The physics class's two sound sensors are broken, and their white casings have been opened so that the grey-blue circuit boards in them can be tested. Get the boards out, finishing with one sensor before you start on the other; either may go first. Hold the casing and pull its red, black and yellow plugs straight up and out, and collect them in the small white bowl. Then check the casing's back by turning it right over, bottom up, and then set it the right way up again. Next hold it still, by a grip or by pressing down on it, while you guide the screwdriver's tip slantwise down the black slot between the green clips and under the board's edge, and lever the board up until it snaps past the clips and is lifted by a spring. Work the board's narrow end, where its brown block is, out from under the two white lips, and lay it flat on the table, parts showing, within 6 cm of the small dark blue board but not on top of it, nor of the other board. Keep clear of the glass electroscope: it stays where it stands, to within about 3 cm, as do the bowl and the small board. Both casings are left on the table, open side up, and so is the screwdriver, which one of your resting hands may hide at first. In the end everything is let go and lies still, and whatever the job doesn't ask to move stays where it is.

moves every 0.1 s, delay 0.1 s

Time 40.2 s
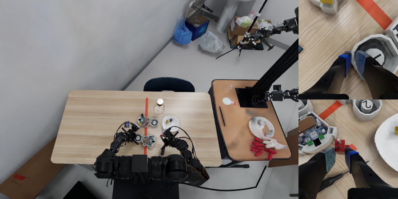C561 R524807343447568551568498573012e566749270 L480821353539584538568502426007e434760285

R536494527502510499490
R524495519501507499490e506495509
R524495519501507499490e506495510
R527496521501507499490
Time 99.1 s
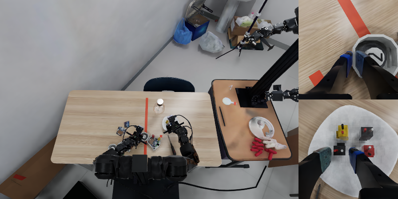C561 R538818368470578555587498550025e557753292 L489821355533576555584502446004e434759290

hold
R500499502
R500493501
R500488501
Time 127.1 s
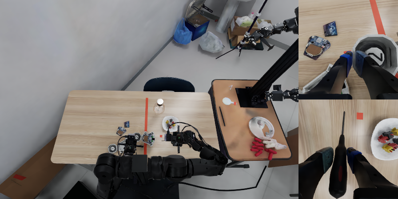C561 R541792332467593518500481598019e583720282 L474803346505556583599510488004e446758254

Re501494504 L507517501491498497497
Re501493504 L506513503493498497497
L505514502493498498497e500505513
R500499502 L505515502493498498497e499505514
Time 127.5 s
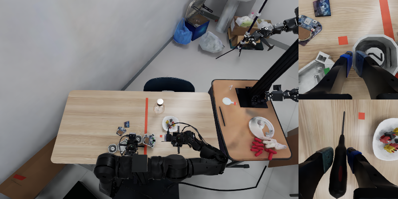C561 R541792331467593517500482598019e583719283 L475812345503569572600505491004e448760258

L505510503495500499497
L504506502
L504504502499501499497
L504505502
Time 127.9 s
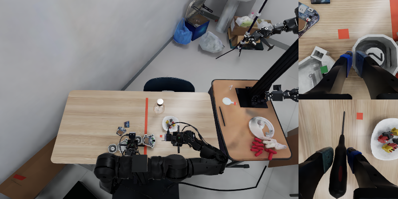C561 R541792332467593518500481598019e583719283 L474817345502575567600504493004e448762262

L505506502499500499497
L506506502
L506505502
L505504502500501499497e497501505
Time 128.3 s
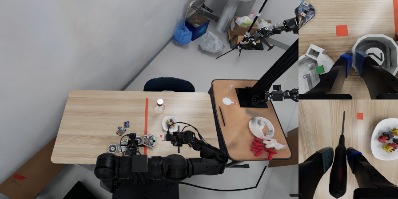C561 R541792332467593518500481598019e583719283 L475820345502576565600503494004e449762263

L505501501e497501505
L502500501
L502500500
L502500500
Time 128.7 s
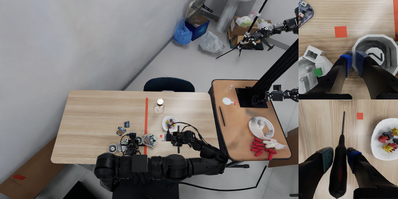C561 R541792332467593518500481598019e583719283 L475821346502576565600502494004e449762265

L502500500
L502500499
L502500499
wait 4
R493503502
R487506504
R480508505500499501490
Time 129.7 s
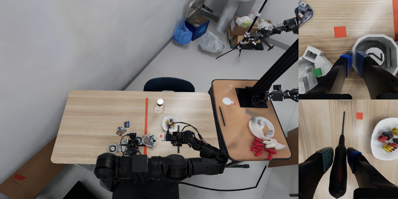C561 R540793332467593518501481598019e583720284 L476821346502576565600502494004e448762265

R480508504
R483508504499498501490
R487506503
R491504503
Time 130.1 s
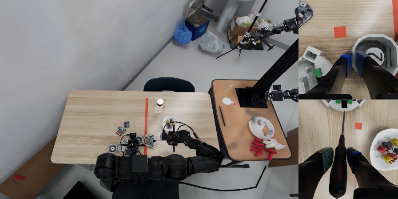C561 R534796334466592517500481598019e581725287 L476821346502576565600502494004e448762265

R492504502
R492504502
R492504502
R491503502500499501490
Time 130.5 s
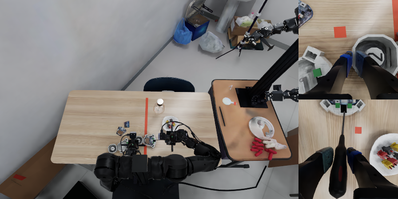C561 R531797335466592517499482598019e580728289 L476821346502576565600502494004e448762265

R492503502
R494502501
R497501500
hold
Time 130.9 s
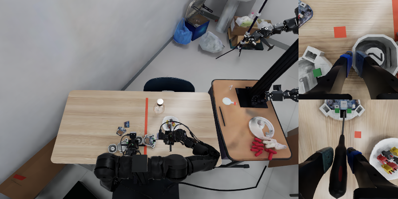C561 R529798335464592516499482598019e579729290 L476821346502576565600502494004e448762265

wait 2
R500504500
R500508500
R501511498
R501513497
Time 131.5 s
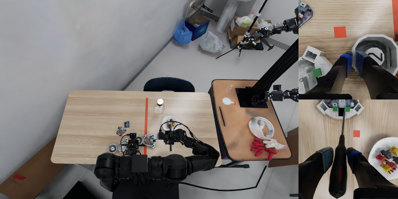C561 R529799336465592518499481598019e578730291 L476821346502576565600502494004e448762265

R498513497
R494512498499500501490
R490510498
R491510499
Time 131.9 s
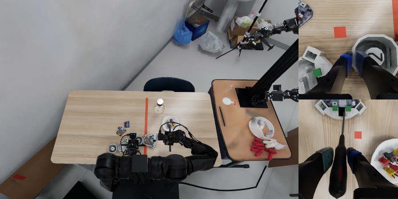C561 R528803337465592517499481598019e577732291 L476821346502576565600502494004e448762265

R495507498499499503490
R500505498500499504490
R505506497501500507490
R507507495501501511490
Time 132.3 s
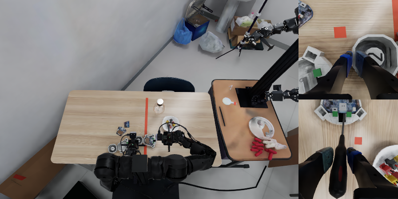C561 R526806337460590518498480598019e576733291 L476821346502576565600502494004e448762265

R508508495501501512490
R508508495502501512490
R506506496501501509490
R505505496500500506490
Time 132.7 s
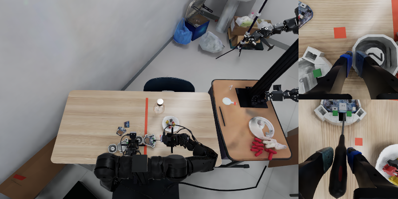C561 R529809336447582521503476597019e578733289 L476820346502576565600502494004e448762265

R504505497501500507490
R503506496501500509490
R504508496501500512490
R504509497502501514490
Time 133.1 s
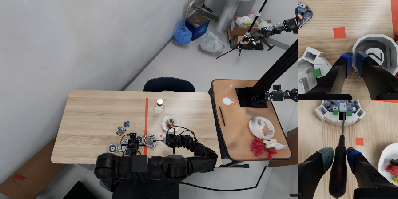C561 R530810336438575523505474596019e577734288 L476820346503576565600503493004e448762265

R505511497502501513490
R504511497501501511490
R503509498501501509490e490515498
R503509498501501508490e489516498
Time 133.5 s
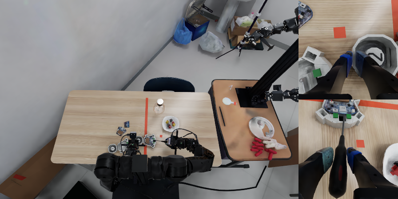C561 R531813336425561526510472595019e574738289 L476820346502576565600503493004e448762265

R502509497501501509490
R502509497500501507490
R502507498500501505490
R502506498500500504490
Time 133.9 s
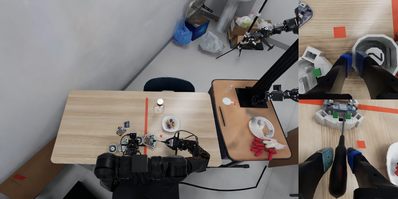C561 R531816335419552528514471595019e570743289 L476821346502576565600502493004e448762265

R501505498
R501504498
R501503499
R501503499
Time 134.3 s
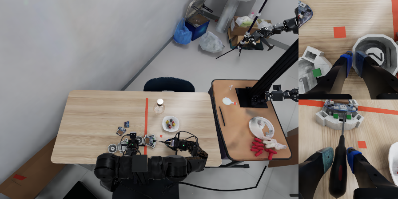C561 R531816335417548528515471595019e569745290 L476821346502576565600502493004e448762265

R501503499
R501502499
R501502498
R501502499
R500502499
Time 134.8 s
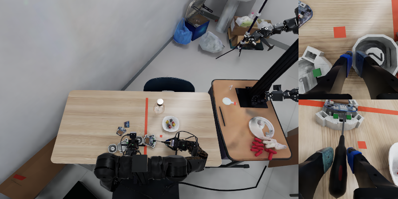C561 R531816335417548528515471595019e569745290 L476821346502576565600502493004e448762265

R501502499
R502502499
R501502499
R501502499
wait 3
R510497497
R520494495
R528484495498506502490 L500500501500499500514
R528476496496512504490 L499500501500499500507
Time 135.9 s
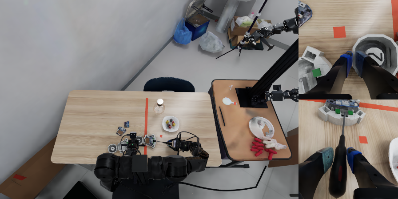C561 R536816334418551528515472595019e570743289 L476821346503576565600502493005e448762265

R518471497495516508490 L500491500500500500500
R508470499495517510490 L500481499499501500500
R506478500494518510490 L499476500499509502500
R509486501494518510490 L499478499498516504500
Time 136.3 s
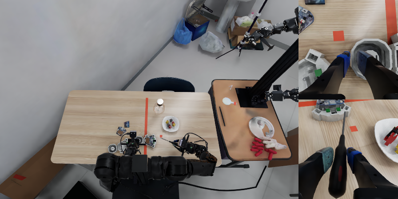C561 R544809332423549541537481591019e577736282 L477816346505576564600501491011e447762265

R513499503494518509490 L497482499497519506500
R516508504494518509490 L498485501497519506500
R511520505497513507490 L499488503498517505540
R503528504500507505490 L501491503499515504540
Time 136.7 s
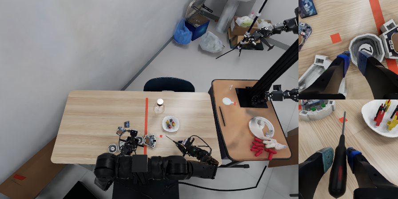C561 R550812331431549553558494581019e576738280 L478810344515580558594506467017e439761267

R498529506501504505490 L502494502499513503540
R497520509503503504490 L506496501498515504540
R497513510503502503490 L509498501497517505535
R496503509503502503519 L512498502497519504519
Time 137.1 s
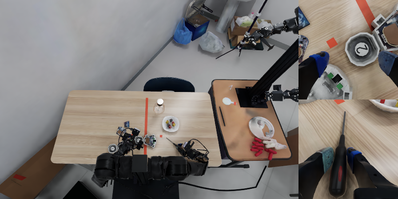C561 R551823330432548555561497579019e566749285 L481808344524583551585508447078e435761271

R497500507502501501519 L512499503497519504506
R497492504502500501515 L511501503497518505500
R497481506503501503500 L512501503497518505500
R498466504503501504500 L512500503497518505500
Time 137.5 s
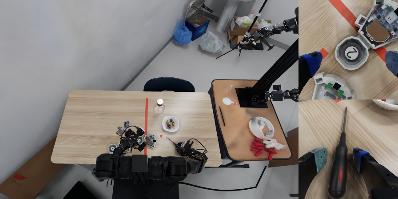C561 R550824331432549555561496579036e564750287 L488808342532586539567509426090e434761278

R498458502503501504500 L512499504498517505500
R497464503503501504500 L509499504499511503500
R497473502503500504500 L510499503498512502500
R497478503503501503500 L512500501497517504500
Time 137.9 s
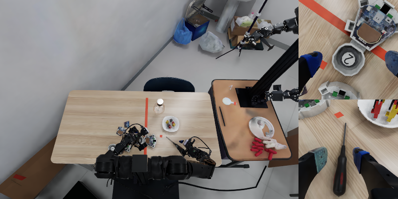C561 R551814331432548555561496579036e575740280 L492809342535589529549509413090e435761286

R498482504503501503500 L515500502497519504500
R498488504502501503500 L516499504497519504500
R498492504502501503500 L515499504497518504500
R497492505503501503500 L514498504498516504500
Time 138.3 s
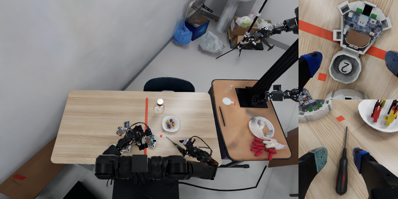C561 R551811331432549555561496579036e577737278 L497810340536592515525506403090e438760293

R498492505503501503500 L510498504499511503500
R498492505503502503500 L508499503499509502500e499490522
R499494503502501502500 L507500502498509502500e497488524
R499497501 L503500505500510504500
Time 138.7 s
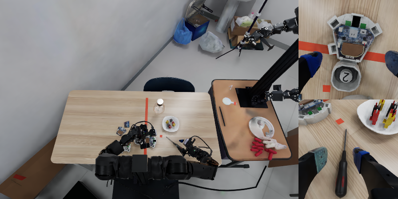C561 R550810332432547556562496578036e577736278 L503810338536593505507503400090e441758300

R500498501 L501500506500509504500
L505499503499508502500
L507499502499508502500e503488519
L504499502500505502500e500489516
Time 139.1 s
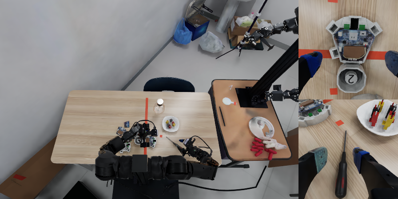C561 R550809332432546557562496578036e577736278 L504810339533594499495501400090e442755306

L499499506502502502500
L497500504
L497500503
L497500502
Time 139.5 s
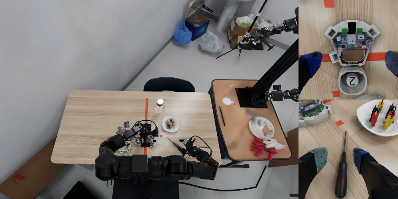C561 R550809332432546557562496578036e577736278 L505810339532595498491501400090e442753309

L497500502
L498501502
hold
hold
hold
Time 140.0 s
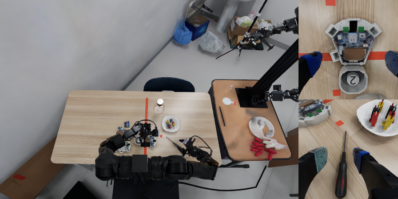C561 R550809332431546557562496578036e577736278 L505810339532595498491501400090e442753309

hold
L503504499
L506508499
L510516497
L513521496499500500500e512499506
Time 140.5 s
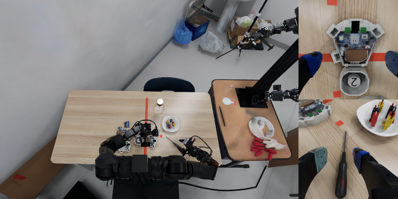C561 R550809332431546557562496578036e577736278 L505812340532595500492502400090e443753310

L509519495e509498506
L503514498
L502506501501500500460
L501502500500500500460
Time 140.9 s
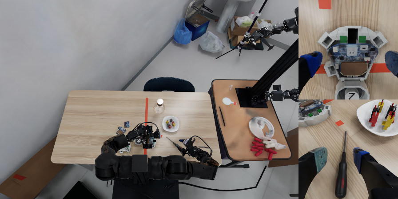C561 R550809332431546557562496578036e577736278 L508819338532595498493501400084e446753311

L502500499500500499460
L502500499500500500460
L502500498500501500460
L502500499500501499460
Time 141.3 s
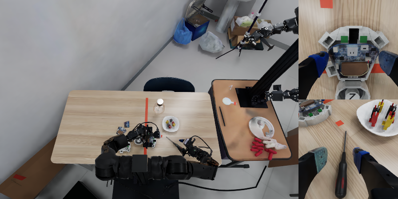C561 R550809332431546557562496578036e577736278 L508819339531595499493501400072e446753311

L504499499
L506499499
L508498499
L509498499
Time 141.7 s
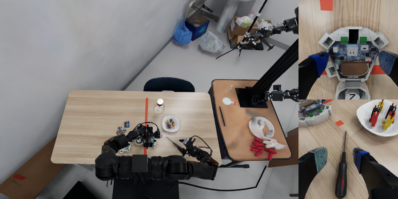C561 R550809332431546557562496578036e577736278 L508819339532595499493501400072e447753311

L508490499
L506483500
L505472501
L502465503
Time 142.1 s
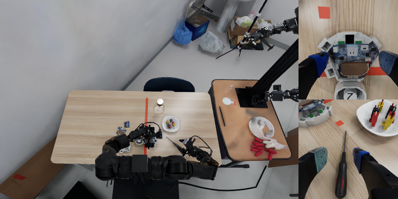C561 R550809332431546557562496578036e577736278 L511815337531595498491500400072e448753311

L499476504
L498490504
L496499502
L498500501
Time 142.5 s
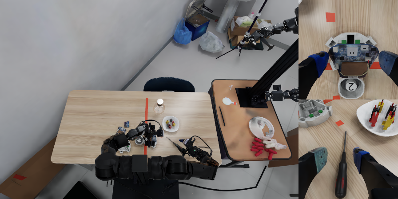C561 R550809332431546557562496578036e577736278 L512808338532595499491501400072e446752312

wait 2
L494499505500496501490
L489499509500493501490
L481498517500487501490
L474498523500483500490
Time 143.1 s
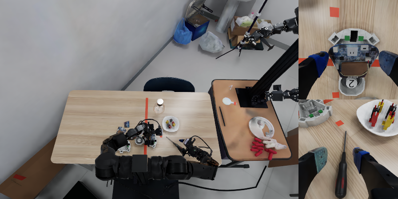C561 R550809332431546557562496578036e577736278 L509807340531595500498501400072e445751312

L470499527500481501490e484494502
L469500527500480501490e485494502
L469501528501480501490
L469503527500480501490
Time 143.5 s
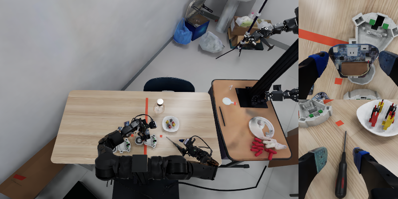C561 R550809332431546557562496578036e577736278 L499807351530595508524501403072e440750313

L469506526499480501490
L470507527500480500490
L471510526500481500490
L472512525500481501490
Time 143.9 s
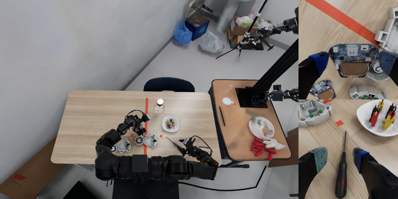C561 R550809332431546557562496578036e577736278 L488809362526595515549501413072e438749313

L482508516500488501490
L492516508500494500490
L499528506500497499490
L497529502
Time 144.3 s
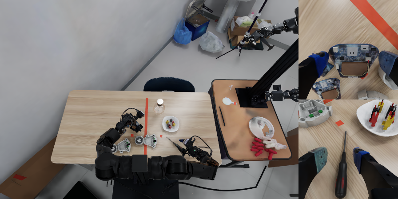C561 R550809332431546557562496578036e577736278 L481815369523595520563501423072e439749313

L500521499
L504515500
L504509500500500500514
L503503499500500501512
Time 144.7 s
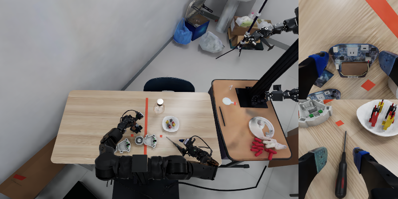C561 R550809332431546557562496578036e577736278 L480823370523595519565500424072e443749314

L503500500501501500511
L503500500
hold
hold
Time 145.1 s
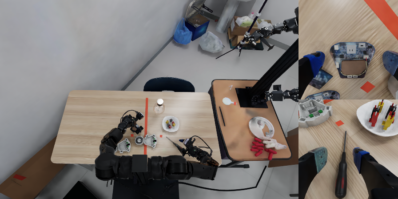C561 R550809332431546557562496578036e577736278 L480823370523595520565500424083e444749314

L501495499
L502490499
L499482500
L496476500
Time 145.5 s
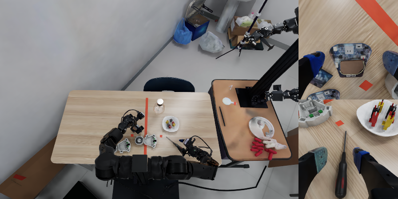C561 R550809332431546557562496578036e577736278 L482820370523595520563501422083e442749314

L497466493
L497459485
L497465484
L496474486
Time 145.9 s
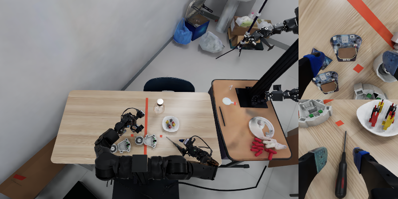C561 R550809332431546557562496578036e577736278 L482806366522595520563501423083e436749312

L496487492
L497496497
L497501499
L498501499
